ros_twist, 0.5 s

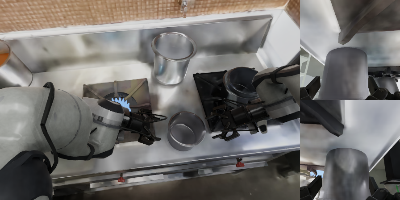R 427 -269 96, -7 78 -62, -99 -12 -5, 87. L 432 -49 99, -2 -80 -60, 100 -3 1, 88. Camera 124 10 855, 52 -3 -85, -6 -100 0

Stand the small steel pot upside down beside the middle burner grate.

right_twist: {linear: {x: -0.001, y: 0.000, z: 0.002}, angular: {x: 0.00, y: -0.01, z: 0.01}}
right_gripper: {position: 0.088}
left_twist: {linear: {x: -0.001, y: 0.000, z: 0.000}, angular: {x: 0.00, y: 0.00, z: 0.00}}
left_gripper: {position: 0.088}
